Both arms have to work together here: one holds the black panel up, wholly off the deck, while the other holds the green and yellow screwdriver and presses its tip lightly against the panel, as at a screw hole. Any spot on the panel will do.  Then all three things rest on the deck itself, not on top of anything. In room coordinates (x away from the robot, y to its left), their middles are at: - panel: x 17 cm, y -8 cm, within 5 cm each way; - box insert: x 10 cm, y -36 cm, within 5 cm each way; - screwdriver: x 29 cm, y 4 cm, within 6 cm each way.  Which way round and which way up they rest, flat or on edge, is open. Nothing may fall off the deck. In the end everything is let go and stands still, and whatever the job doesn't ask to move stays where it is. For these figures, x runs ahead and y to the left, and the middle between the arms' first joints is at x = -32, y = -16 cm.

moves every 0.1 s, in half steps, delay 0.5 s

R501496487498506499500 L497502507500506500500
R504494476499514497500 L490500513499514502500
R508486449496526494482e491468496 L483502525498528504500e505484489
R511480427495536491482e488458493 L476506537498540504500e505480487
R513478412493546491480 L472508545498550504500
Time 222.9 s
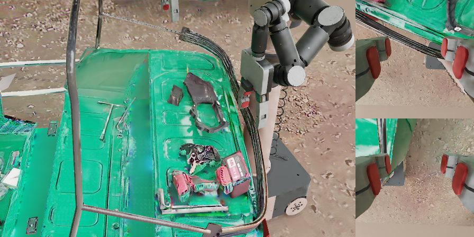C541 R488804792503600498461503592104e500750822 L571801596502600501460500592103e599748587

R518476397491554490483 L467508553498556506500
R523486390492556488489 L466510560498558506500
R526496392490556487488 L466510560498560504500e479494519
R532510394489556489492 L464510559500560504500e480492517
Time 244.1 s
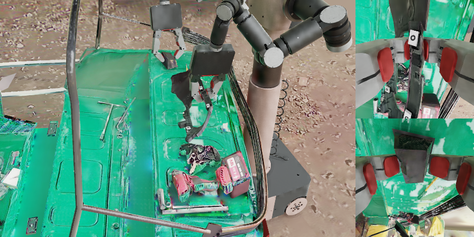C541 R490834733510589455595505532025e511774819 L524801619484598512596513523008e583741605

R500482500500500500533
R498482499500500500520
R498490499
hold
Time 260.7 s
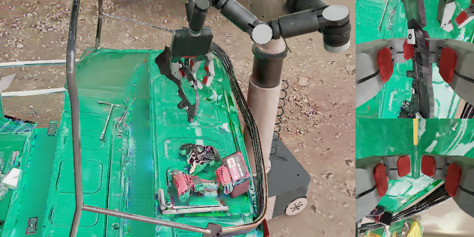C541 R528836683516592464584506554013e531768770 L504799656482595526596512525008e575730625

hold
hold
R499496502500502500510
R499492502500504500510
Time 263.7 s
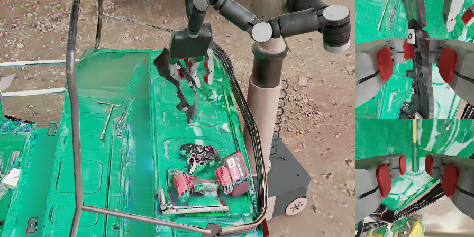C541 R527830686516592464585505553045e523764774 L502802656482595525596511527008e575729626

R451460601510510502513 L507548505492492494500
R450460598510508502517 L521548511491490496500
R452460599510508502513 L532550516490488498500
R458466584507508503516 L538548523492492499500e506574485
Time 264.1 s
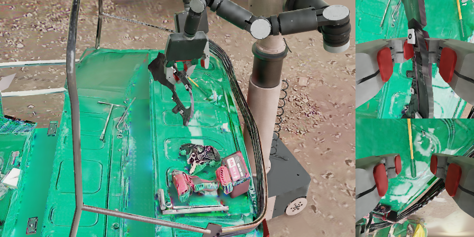C541 R520820702514594469587504549067e516760780 L498807656480596521594513530008e575729630

R463470571507508503512 L541542522494492498500e507554483
R475480548506506500500 L537540509493494497500
R486488529 L534538512494494498500
R494494515 L529534512496494500500
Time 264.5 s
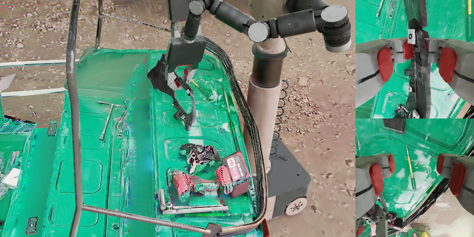C541 R510811724510596476590501544093e510756787 L500816657481597512592513537008e574736633

R497498503 L527534514496496498500
L524536510e508524491
L521538507e511528485
L518536503
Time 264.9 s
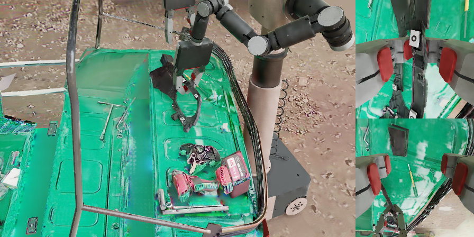C541 R503805737508598480592500539106e506753791 L508824661482598506590514542008e576749632

L515530506
L507520503
L504514502
L506504502500500500513
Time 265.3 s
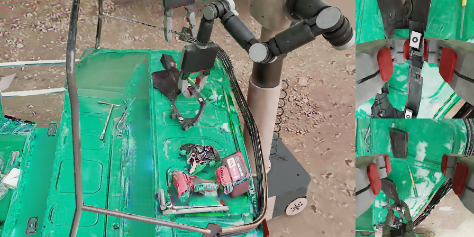C541 R503805739508598480592500539106e506752792 L513832663482598503589515544008e578756632

L508498501500500500513
L506496502500500500515
L506494502500500500512
L506490502500500500516
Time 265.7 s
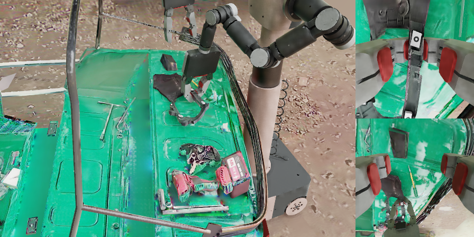C541 R503805739508598480592500539106e506752792 L515837664482598503589515544008e580761632

L506490502500500500511e501504509
L501494503e502504510
hold
hold
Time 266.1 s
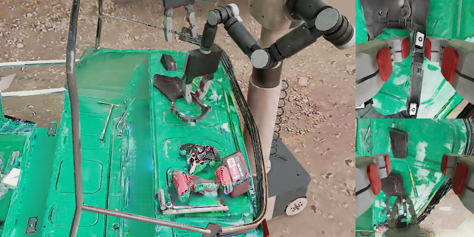C541 R503805739508598480592500539106e506752792 L517837664482598503589515543031e580762632

hold
hold
hold
hold
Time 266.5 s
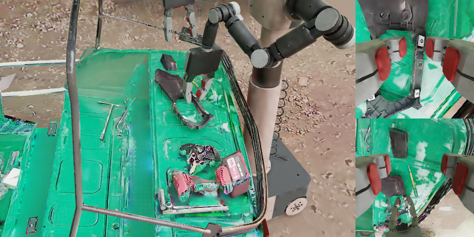C541 R503805739508598480592500539106e506752792 L517835665482598503589515544044e580762633

hold
hold
hold
hold
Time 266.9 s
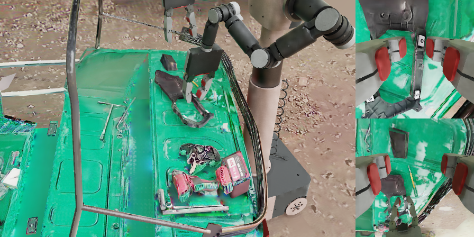C541 R503805739508598480592500539106e506752792 L517835665482598503589515544044e580762633

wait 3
L501492498
L500482500
L506470507502498501500
L508458512504496502500
L518464534514492502500
L533474551523488503500
L541490563526486505500
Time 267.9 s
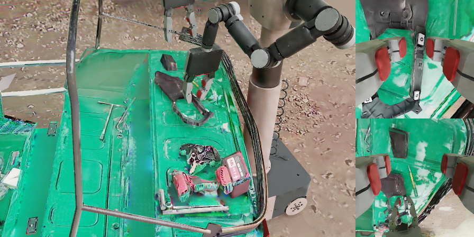C541 R503805739508598480592500539106e506752792 L518835664482598503589515544044e580762633

L543502568526484505500e533558488
L534508547521488502500e527544488
L523508527512494503500
L512504514
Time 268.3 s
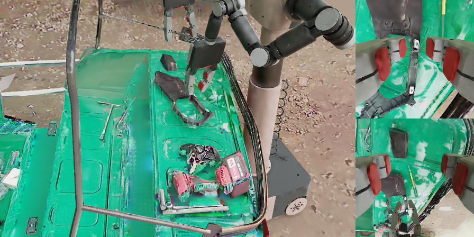C541 R503805739508598480592500539106e506752792 L521826670480598509586513549044e580762633

L505502504
hold
hold
hold
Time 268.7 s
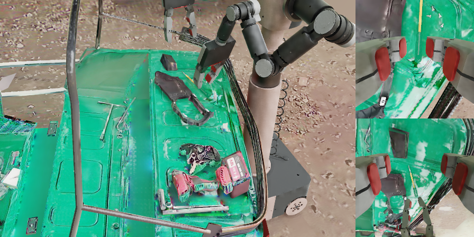C541 R503805739508598480592500539106e506752792 L528826681476594523581506559044e586772632

L494510504501502498500
L491520507501504498500
L489534506500504500500
L488546508500504500500
L495538502
L501524498
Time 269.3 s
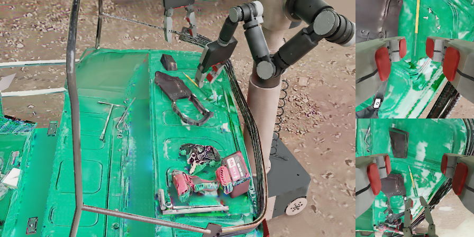C541 R503805739508598480592500539106e506752792 L529828683476594525581505559044e587774632

L503512499
hold
hold
hold
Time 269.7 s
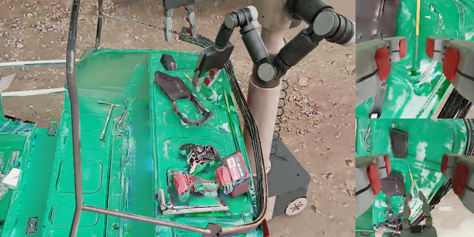C541 R503805739508598480592500539106e506752792 L527835684477594526582504557044e589776632

L500502500
L500504500
L500504500
L500504500
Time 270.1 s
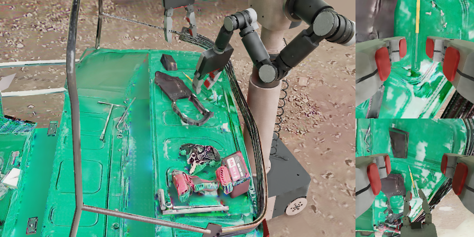C541 R503805739508598480592500539106e506752792 L527837684477594526582504557044e590777631

L500506500
L501506498
L501506498e505508513
L500506500e505508515
L500500500
L500500500
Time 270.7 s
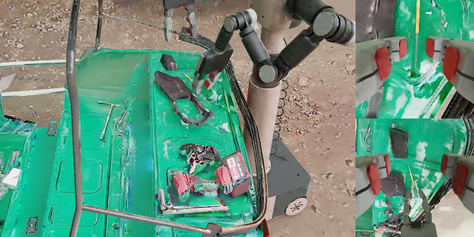C541 R503805739508598480592500539106e506752792 L527837684477594526582504557044e590777631

L500498500
L500496500
hold
hold
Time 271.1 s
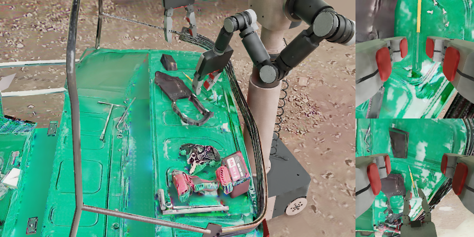C541 R503805739508598480592500539106e506752792 L526838684476594526582505557043e591778633

L500502500500500500484
L500502500500500500485
L502504501500500500493
L500506500500500500494
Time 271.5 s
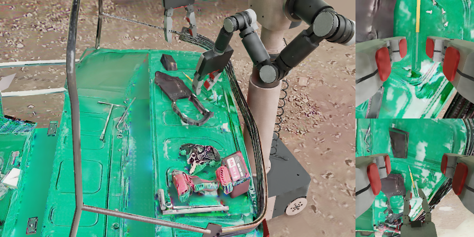C541 R503805739508598480592500539106e506752792 L527838684477594526582505556044e590778633

L500506500500500500496
L500508500500500500492
L500508500
L501504498
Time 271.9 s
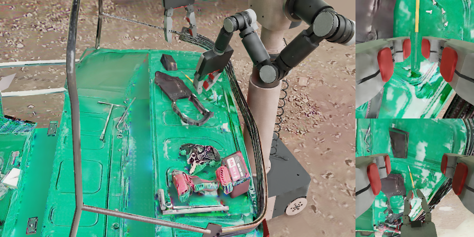C541 R503805739508598480592500539106e506752792 L527838684477594526582505557025e591778633

hold
Le504506510
Le504506510
hold
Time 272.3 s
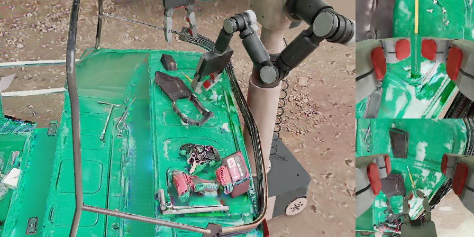C541 R503805739508598480592500539106e506752792 L527839684477594526582504557012e591779633

hold
hold
L500490500
L500478500
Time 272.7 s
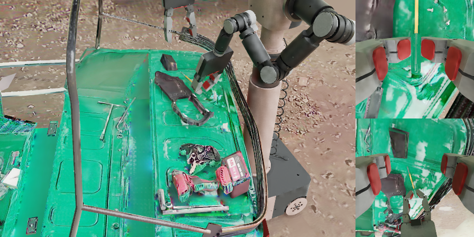C541 R503805739508598480592500539106e506752792 L527839684477594526582505557012e591779633

L499460502
L499444502
L498454499
L497468501
L499484502e491486490
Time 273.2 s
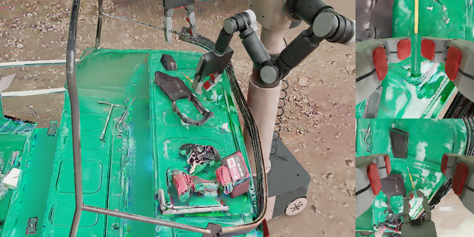C541 R503805739508598480592500539106e506752792 L527838683478594525582504557012e590778634

L497494501e495492487
hold
hold
hold
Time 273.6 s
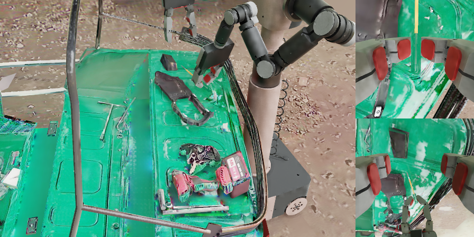C541 R503805739508598480592500539106e506752792 L527829683478594525582504557012e587774635

hold
L497494492499502502500
L492486483498504504500
L481470464496508505500
